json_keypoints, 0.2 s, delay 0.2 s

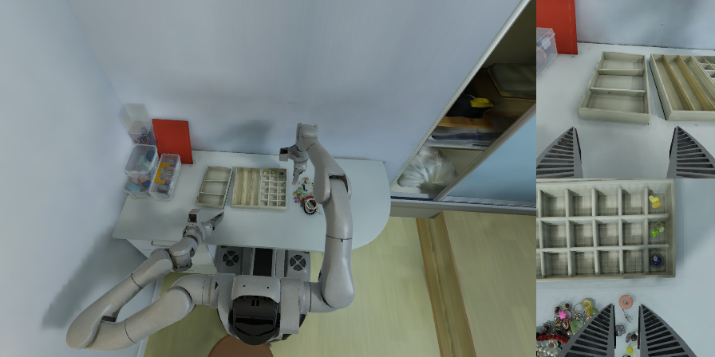R 610 -133 55, 1 4 -100, 100 -3 0, 30. L 374 258 68, 78 -4 -63, 0 -100 7, 119. Camera -165 -32 1220, 55 2 -84, 6 -100 1
{"right": {"points": [609.4, -137.4, 175.2, 585.3, -132.1, 55.2, 635.0, -133.7, 55.4]}, "left": {"points": [280.4, 263.1, 143.5, 373.8, 188.7, 73.0, 373.8, 327.6, 63.8]}}

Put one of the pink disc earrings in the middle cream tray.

{"right": {"points": [608.3, -137.8, 163.2, 583.4, -132.2, 43.2, 634.5, -134.1, 43.4]}}
